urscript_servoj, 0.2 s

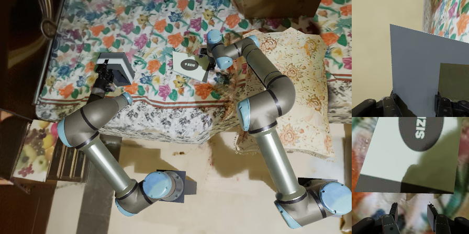R joints 114 -23 44 -115 -84 123, 730 148 46, 2 12 -99, 99 -14 0, 48. L joints 123 -38 97 -234 -131 -89, 649 717 292, 99 -15 -8, -9 -4 -100, 53. Camera -6 -6 1372, 28 26 -92, 7 -97 -25
servoj([1.9900, -0.3999, 0.7753, -2.0100, -1.4711, 2.1409]) # right
rq_move(114) # right
servoj([2.1468, -0.6640, 1.6903, -4.0807, -2.2947, -1.5512]) # left
rq_move(101) # left

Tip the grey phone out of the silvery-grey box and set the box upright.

servoj([2.1474, -0.6424, 1.6773, -4.1175, -2.2958, -1.5695]) # left
rq_move(219) # left
